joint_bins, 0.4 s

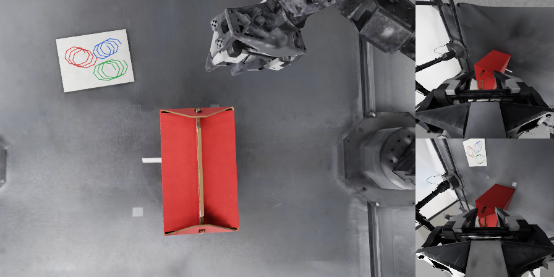R joints -38 -4 10 36 69 37, 148 -79 252, -29 56 -78, 2 -81 -59, 48. L joints -37 13 -14 36 74 43, -192 1 268, 29 -57 -77, -2 80 -60, 55. Camera 1 -9 867, 6 -7 -100, -2 -100 7

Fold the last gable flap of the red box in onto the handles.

124 129 124 128 133 127 252 128 128 128 128 128 128 251
